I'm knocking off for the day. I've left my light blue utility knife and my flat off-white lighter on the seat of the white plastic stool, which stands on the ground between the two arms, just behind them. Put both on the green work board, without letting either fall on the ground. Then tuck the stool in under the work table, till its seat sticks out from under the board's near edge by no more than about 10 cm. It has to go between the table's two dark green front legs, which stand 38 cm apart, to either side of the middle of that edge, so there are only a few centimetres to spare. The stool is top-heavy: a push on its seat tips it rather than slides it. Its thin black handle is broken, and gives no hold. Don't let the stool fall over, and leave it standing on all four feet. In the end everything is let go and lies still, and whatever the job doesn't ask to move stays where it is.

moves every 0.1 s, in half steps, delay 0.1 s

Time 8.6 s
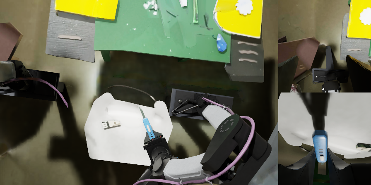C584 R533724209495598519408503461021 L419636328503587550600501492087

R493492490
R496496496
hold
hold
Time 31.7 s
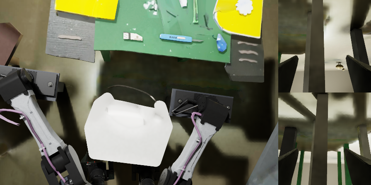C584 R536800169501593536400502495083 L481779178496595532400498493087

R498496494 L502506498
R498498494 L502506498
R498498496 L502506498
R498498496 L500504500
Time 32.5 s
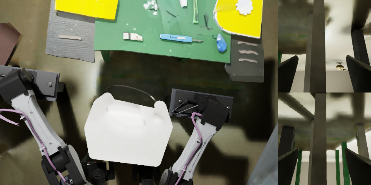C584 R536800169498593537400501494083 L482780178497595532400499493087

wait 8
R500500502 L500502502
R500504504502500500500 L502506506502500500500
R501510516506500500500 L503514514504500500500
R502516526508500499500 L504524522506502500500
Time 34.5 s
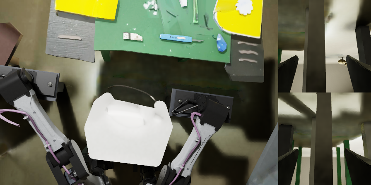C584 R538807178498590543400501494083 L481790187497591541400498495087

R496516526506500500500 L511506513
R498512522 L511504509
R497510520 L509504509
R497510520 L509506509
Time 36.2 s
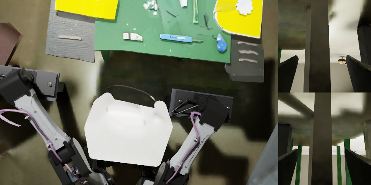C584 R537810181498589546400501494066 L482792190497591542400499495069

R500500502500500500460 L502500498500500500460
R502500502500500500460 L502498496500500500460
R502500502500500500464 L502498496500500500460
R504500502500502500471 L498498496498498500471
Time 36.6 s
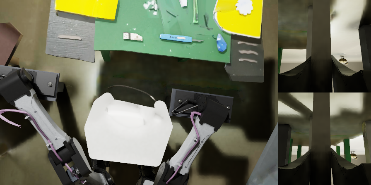C584 R537810181497589546400500494030 L483792190498590543400500495030

R504500502500502500471 L498498496498498500471
R504500502500502500471 L498498496498500502471
R504498502 L500496498
R502496502 L500492500
R502492506 L501490508
R501488510 L501486516
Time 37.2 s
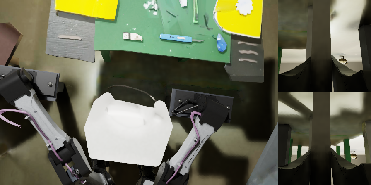C584 R537809182497589546400500494030 L483792190498591542400500495030

R499486518502504500490 L502482530500504502490
R498484526504506498490 L503482544502506502490
R499486540506508498490 L506482560504508502490
R502488550506508498490 L507482572506508502490
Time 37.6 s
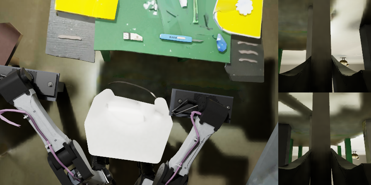C584 R536809184497589545400499496030 L483791194498591540400500496030

R504488556506508498490 L510482579506510502490
R504486558506508498490 L510482581506510502490
R504486556506508498490 L510480581506512502490
R504484556506510498490 L510480579506512502490
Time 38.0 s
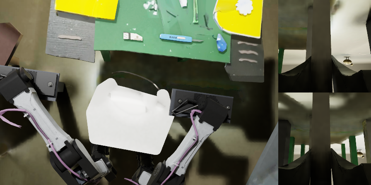C584 R536809194499588547400499500030 L483791205500591541400500500030

R504484556506510498490 L512478579508512501490
R506484552506510498490 L511478575508512501490
R505484536506508498490 L510478555506510502490
R504482530506506498490 L511476547506508502490
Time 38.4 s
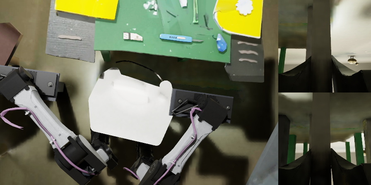C584 R537809204502587548400499505030 L484792218502591541400499506030

R504482526506506498490 L511476541506508502490
R506482528506504498490 L511476539506506502490
R504482524506504498490 L510474533506506500490
R503482520504504498490 L510474529504506500490
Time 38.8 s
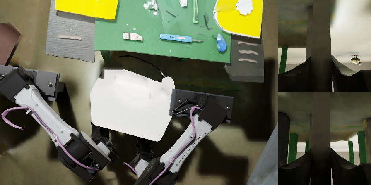C584 R537809207503587549400499508030 L485792222502591542400499507030

R503482518 L510474525504506500490
R505482518 L512474525506504500490
R505482518506502498490 L512476525506504500490
R503482514506502498490 L510476521506504500490
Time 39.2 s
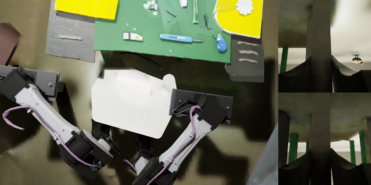C584 R538809210504587549400499509030 L486792226503591541400499509030

R503484514506502498490 L509476519506504500490
R503484516506502498490 L510476521506504500490
R503484514506502498490 L509476519506504500490
R503482512506502498490 L509476517506504500490
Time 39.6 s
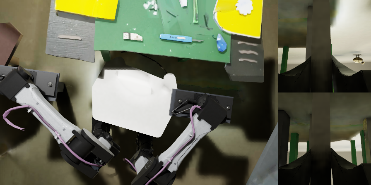C584 R538809210504587549400499510030 L486792227503591541400499510030

R503484510 L509476513
R503484510 L509476511
R503482510 L509476511
R503484510 L509476511
R503484508 L507478510
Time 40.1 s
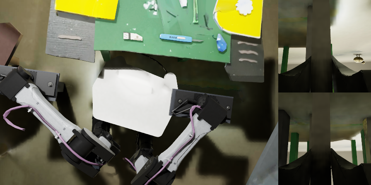C584 R538809211504587550401499510030 L486791228502591542401498510030

R502486502 L506482504
R502490498 L506486502
R500494496 L506490500
R500498496 L506494498
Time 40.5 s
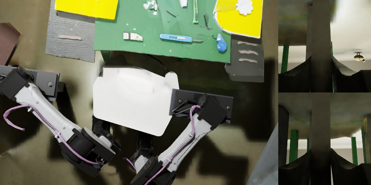C584 R538807212504585552401499510030 L486789229503590543401498511030

R500498496 L504496498
R498500496
R498500496
R498502494
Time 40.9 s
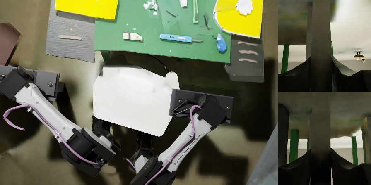C584 R538807213505585552401499511030 L487789229503590544401498511030

R498502494
R498502494
R498502494
R498502494
R500502498 L502500504
R500502502 L505500510
R505502514 L507500520
R510502525500502498490 L514500529500504498490
R517500543502504498490 L523500546
R524500552504506498490 L528500558502506498490
R529500564506506498490 L535498568502508498490
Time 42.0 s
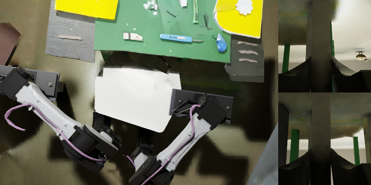C584 R539807217506586551401499513030 L488789235503590543401498513030

R531500568506506498490 L537498573502510498490
R533500574508508499490 L540496577504510498490
R536498578510508499490 L542496579506510498490
R538498581510508499490 L544494581506512496490
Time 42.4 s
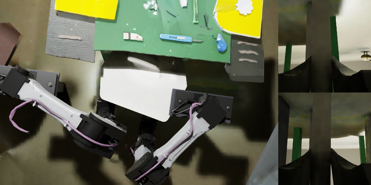C584 R542807224509585551401500517030 L492789245504591542401497516030

R538500585510506499490 L544496581506512494490
R539500589512506499490 L542494581508510495490
R539502591512504499490 L540494581508510495490
R541502595514502497490 L536496582508508493490
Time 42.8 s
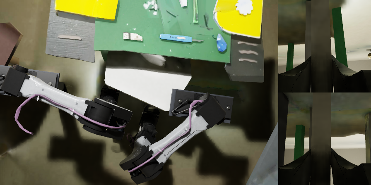C584 R545806234512585551403500523030 L496789259505591542402496522030

R541504597516502497490 L536496582508506493490
R541504599516500497490 L532496580508506493490
R541502601516496497490 L532496576508504493490
R544502603516494495490 L527498574508502493490
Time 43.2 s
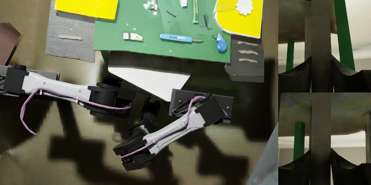C584 R546807245514585551404499527030 L499789271506590542403495524031

R544500603516492495490 L527498572506502494490
R543500599518492493490 L527500566506502494490
R500500500500500500490 L500500500500500500490
R500500500500500500490 L500500500500500500490
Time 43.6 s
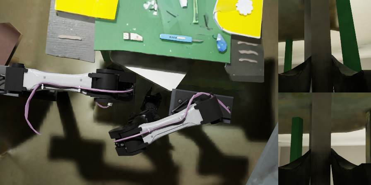C584 R548805251516583553404501527030 L501789279506590542403495525031

R488516495497502510490
R494512502500498506490 L502506506
R498510502 L504506504
R498510502 L504506504
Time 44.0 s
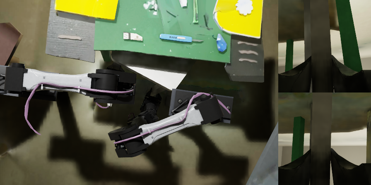C584 R547805250517584552404501529031 L500788278505590542404493526031

R498510502 L502506504502496494490
R498510504 L502506504502496494490
R498510504506498502490 L502506504504498494490
R500510506508498501490 L500506502506498494490
R502510506510498499490 L500504502510498493490
R505510508510498499490 L502502502513498491490
R507508510512498499490 L502500506515496491490
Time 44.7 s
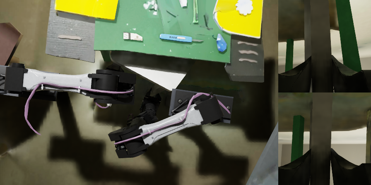C584 R547805250518582554404501529031 L500788278507590543404494526030

R509506511512498499490 L505498508515496491490
R511504513514498499490 L507496510517496489490
R515502517516498499490 L511494511519496489490
R517502519516498499490 L511492511519496489490
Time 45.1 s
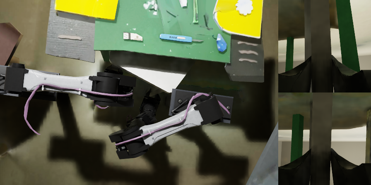C584 R547806250518580558404502528031 L499789278509588546404496527030

R520500521516498499490 L513492513519496489490
R520498521516498499490 L515490513519498489490
R522498520514498501490 L515488513517498489490
R519496519512498501490 L513488513515496491490
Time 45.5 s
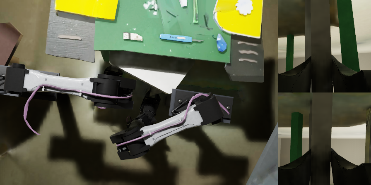C584 R547807251518578560404501527030 L500790278511587549404497527030

R519496519510500499490 L513488513515496491490
R517496517510500499490 L513488511513496491490
R515496517510500499490 L511488511514496493490
R513494513508500499490 L509488509510498493490
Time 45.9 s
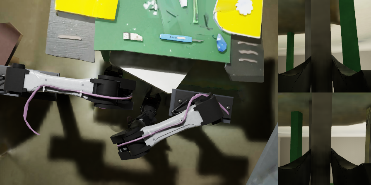C584 R548807252518577562404501527030 L500790278512585551404497527030

R511494509 L507490508508498495490
R506496506 L502492506506498496490
R504496504 L500494504
R504498502 L500496504
